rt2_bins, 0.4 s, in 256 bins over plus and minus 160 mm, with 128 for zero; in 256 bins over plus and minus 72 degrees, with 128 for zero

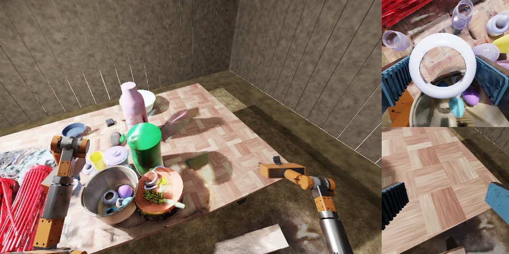R 599 -392 130, 74 0 -68, 2 -100 3, 88. L 433 490 207, 5 30 -95, 98 -17 -1, 67. Base. Camera 58 2 885, 73 0 -68, 1 -100 0

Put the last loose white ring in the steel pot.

0 128 128 128 128 128 128 0 156 54 115 136 127 102 99 128 128 128
